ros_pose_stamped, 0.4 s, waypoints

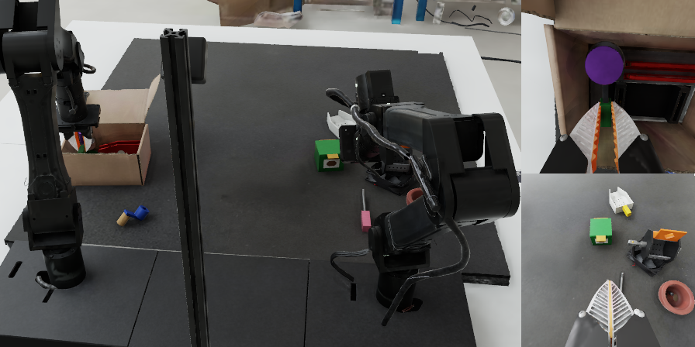R 271 -225 152, 70 10 -71, 14 -99 0, 0. L 364 370 72, 15 4 -99, 17 -99 -1, 12. Camera -727 -118 813, 81 7 -59, 8 -100 0
right_pose: {position: {x: 0.2708, y: -0.2255, z: 0.1525}, orientation: {x: -0.921, y: -0.067, z: -0.383, w: 0.028}}
right_gripper: {position: 0.0000}
left_pose: {position: {x: 0.3636, y: 0.3698, z: 0.0722}, orientation: {x: -0.994, y: -0.084, z: -0.074, w: 0.012}}
left_gripper: {position: 0.0119}

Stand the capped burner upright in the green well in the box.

right_pose: {position: {x: 0.2708, y: -0.2255, z: 0.1524}, orientation: {x: -0.921, y: -0.066, z: -0.383, w: 0.028}}
left_pose: {position: {x: 0.3579, y: 0.3694, z: 0.0653}, orientation: {x: -0.994, y: -0.088, z: -0.069, w: 0.007}}
left_gripper: {position: 0.0000}
